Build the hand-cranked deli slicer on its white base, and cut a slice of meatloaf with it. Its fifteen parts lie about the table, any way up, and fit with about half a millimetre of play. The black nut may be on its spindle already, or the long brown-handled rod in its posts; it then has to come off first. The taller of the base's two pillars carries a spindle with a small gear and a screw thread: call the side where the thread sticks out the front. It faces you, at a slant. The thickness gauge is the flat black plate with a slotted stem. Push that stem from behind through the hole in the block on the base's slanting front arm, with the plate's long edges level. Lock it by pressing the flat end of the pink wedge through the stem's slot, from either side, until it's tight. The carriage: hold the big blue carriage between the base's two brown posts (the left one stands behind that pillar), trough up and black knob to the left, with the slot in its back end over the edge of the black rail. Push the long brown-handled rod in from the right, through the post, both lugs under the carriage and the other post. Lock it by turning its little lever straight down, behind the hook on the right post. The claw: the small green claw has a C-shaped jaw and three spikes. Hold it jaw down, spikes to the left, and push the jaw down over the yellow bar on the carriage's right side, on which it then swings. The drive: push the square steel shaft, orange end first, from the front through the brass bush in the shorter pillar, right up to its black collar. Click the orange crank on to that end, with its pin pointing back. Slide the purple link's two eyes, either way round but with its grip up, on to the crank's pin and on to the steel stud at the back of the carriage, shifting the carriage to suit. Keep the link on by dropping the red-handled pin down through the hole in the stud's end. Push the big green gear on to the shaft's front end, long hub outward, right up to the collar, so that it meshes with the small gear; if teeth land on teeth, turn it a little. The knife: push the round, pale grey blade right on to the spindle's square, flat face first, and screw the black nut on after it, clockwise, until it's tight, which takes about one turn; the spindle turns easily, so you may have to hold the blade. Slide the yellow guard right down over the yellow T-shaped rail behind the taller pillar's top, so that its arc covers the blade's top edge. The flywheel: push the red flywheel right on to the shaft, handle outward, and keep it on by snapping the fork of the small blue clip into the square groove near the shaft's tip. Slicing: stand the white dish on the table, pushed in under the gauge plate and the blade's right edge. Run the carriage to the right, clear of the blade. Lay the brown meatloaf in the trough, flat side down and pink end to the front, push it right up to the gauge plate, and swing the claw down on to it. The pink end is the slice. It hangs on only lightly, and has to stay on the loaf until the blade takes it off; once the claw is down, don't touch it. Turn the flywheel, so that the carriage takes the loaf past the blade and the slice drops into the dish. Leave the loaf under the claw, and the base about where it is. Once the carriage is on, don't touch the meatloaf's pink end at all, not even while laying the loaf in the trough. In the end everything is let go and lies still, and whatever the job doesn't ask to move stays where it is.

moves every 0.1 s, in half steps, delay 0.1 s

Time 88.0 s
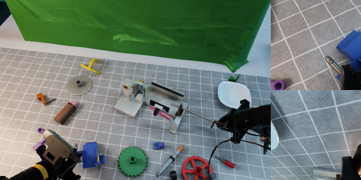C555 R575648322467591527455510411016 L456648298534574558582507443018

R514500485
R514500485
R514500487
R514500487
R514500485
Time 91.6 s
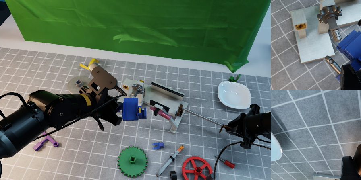C555 R580648319467590527454510412016 L491617327549574547571498430018

L618416550504522479490
L620418546504524479490
L614448549504532489490
L607480554504536499490
L583524555502540512490
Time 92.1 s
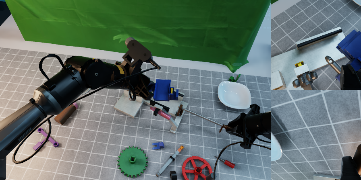C555 R580648319467590527454510412016 L514609339561570537557493418018

L564556552501542520490
L542566541501540520490
L528566532501538518490
L514546522502526510490
L505526515505516503490
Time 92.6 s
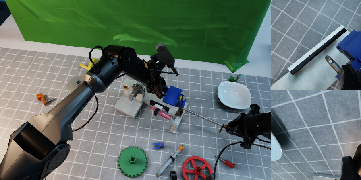C555 R580648319467590527454510412016 L526631348556582516531497405018

L501496508506506497490
L503472508507502493490
L505462507507500491490
L505460507506498489490
L505460507506498489490
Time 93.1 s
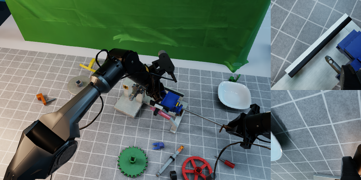C555 R580648319467590527454510412016 L526635348554583514527498404018

L506460509506498489490
L506456509507498491490
L504456510507498491490
L503456508507498491490
L503458506507498491490
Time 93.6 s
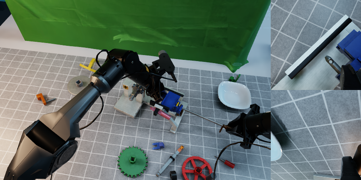C555 R580648319467590527454510412016 L526635348554583514527498404018

L503460506507498491490
L503460508507498491490
L503456508507498491490
L503452508506498489490
L503454508506498489490
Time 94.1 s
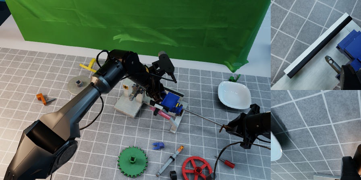C555 R580648319467590527454510412016 L526636348554583513528497404018

L503454508507498491490
L503454508508498490490
L503454508508498490490
L503454508507498491490
L505452507507498491490
L505450507508498490490
L503454508507498491490
L503456506507498491490
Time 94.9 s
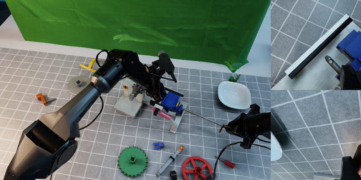C555 R580648319467590527454510412016 L526635348555583514528498404018

L503456506507498491490
L503456506507498491490
L503456506507498491490
L503456506507498491490
L503454506507500491490
L503452504508500490490
L503454504507500491490
L503458504507498491490
L503464504505498491490
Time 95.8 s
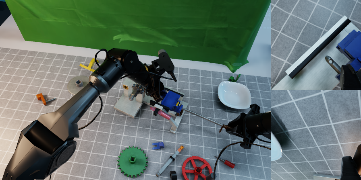C555 R580648319467590527454510412016 L526634348555582514527498404018

L503466506505498493490
L503468506505498493490
L503468506505498493490
L503468506505500493490
L503468506505500493490
L503468506505500493490
L503468506505498493490
L503468506505498493490
L503468506505498493490
L503468506505500493490
L503468506505500493490
L503470506505500493490
L503474504505498493490
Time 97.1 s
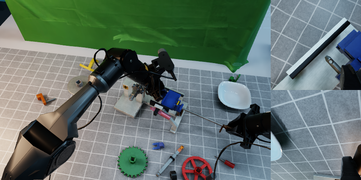C555 R580648319467590527454510412016 L526633348556582515528498404018

L503474504505498495490
L503476504505500495490
L503478504
L503478504
L502478502
L502480502
L503480504
L503480504
L502480502
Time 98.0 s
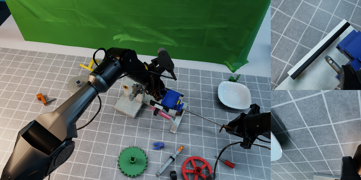C555 R580648319467590527454510412016 L526632348556581515528499404018

L502480502
L503480504
L503472504
L505464505
L503466504
L500478500
L498492500
L498494500
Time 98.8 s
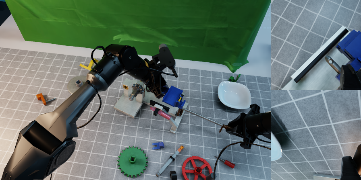C555 R580648319467590527454510412016 L527629349558580516527501404018

L498496500
L498498500
L498500500
L498500500
L498496502
L500492502
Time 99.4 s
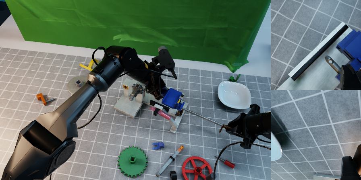C555 R580648319467590527454510412016 L526631348557581515527499404018

L501486504
L501482504
L503480504
L503480504
L502480502
L502480502
L502480502
L503480504
L503480504
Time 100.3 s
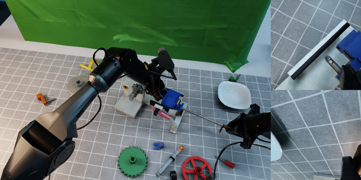C555 R580648319467590527454510412016 L526632348557581515527499404018

L502484502
L502484502
L502484502
L502486502
L500488502
L500490502
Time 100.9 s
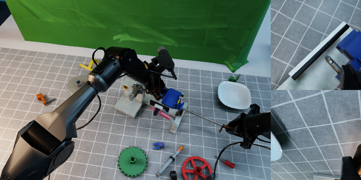C555 R580648319467590527454510412016 L526631349557580516527499404018

L500492502
L500496502
L498496502
L498496502
L500496502
L500496502
L500496502
L498496502
L500496502
L500496502
L501510504500498498490
L499534506500496498490
L497544507
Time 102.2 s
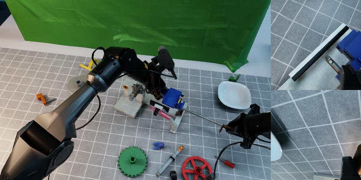C555 R580648319467590527454510412016 L526632349558580516528499404018

L497534507
L499514504
L499498504
L498494502
L498494502
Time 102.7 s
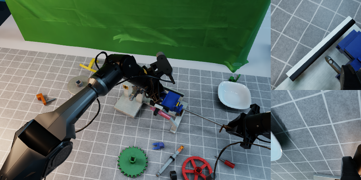C555 R580648319467590527454510412016 L526637349558580517529499404018

L498496502
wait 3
L500498502
L501498504
L501498504
L503496504
L503498504
hold
L500506500
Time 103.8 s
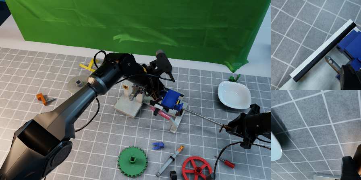C555 R580648319467590527454510412016 L526635350559579518529500404018

L500508498
L500508498
L500508498
L500508498
L500508498
L500508498
L500508498
L500506498
hold
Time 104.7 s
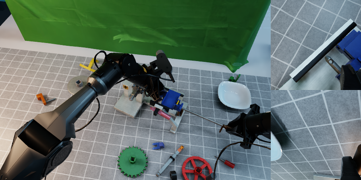C555 R580648319467590527454510412016 L526636350558579518529500404018

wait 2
L503500506500498500490
L506500511
L509500515
L504500510
L501502506
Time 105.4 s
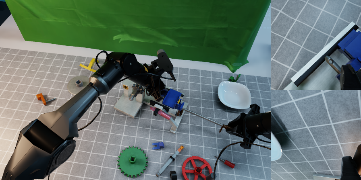C555 R580648319467590527454510412016 L527636351559579517529499404018

L499500504
L499500504
hold
hold
hold
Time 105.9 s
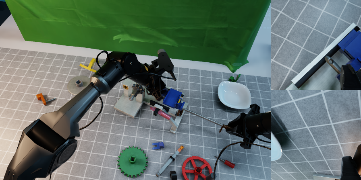C555 R580648319467590527454510412016 L527636352559579517529499404018

hold
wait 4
R496500503
R491498508
R488498510
R486498511
